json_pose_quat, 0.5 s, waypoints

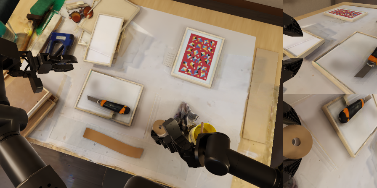R 324 9 50, 38 50 -78, 78 -62 -1, 68. L 482 479 127, 49 -61 -62, -38 48 -79, 47. Camera 167 52 1007, 29 9 -95, 29 -96 0
{"right": {"position": [0.324, 0.009, 0.050], "rotation": [0.149, -0.850, -0.409, -0.297], "gripper": 0.068}, "left": {"position": [0.482, 0.479, 0.127], "rotation": [0.145, -0.298, 0.848, -0.413], "gripper": 0.047}}

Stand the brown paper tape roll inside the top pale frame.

{"right": {"position": [0.382, 0.111, 0.092], "rotation": [0.153, -0.838, -0.425, -0.304], "gripper": 0.027}}
